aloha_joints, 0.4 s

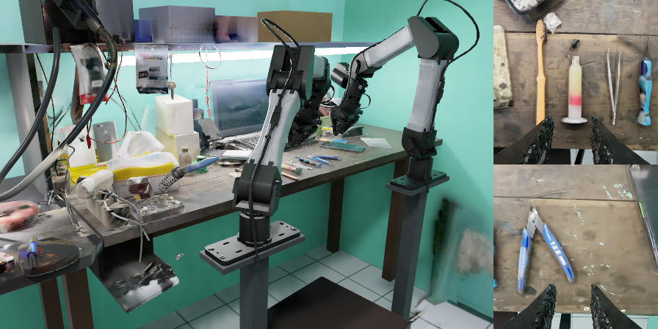R joints -6 85 57 -42 -2 -6, 323 -336 101, 33 0 -94, 0 -100 0, 31. L joints -60 138 128 -67 -21 -58, 312 -111 102, 42 0 -91, 0 -100 0, 33. Camera -567 785 416, 75 -60 -30, -62 -78 1
[-1.054, 2.408, 2.240, -1.175, -0.370, -1.017, 0.35, -0.104, 1.489, 0.999, -0.736, -0.038, -0.107, 0.33]

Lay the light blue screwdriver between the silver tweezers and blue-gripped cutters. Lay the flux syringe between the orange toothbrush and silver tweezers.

[-1.052, 2.413, 2.238, -1.171, -0.370, -1.014, 0.35, -0.104, 1.489, 0.999, -0.736, -0.038, -0.107, 0.33]
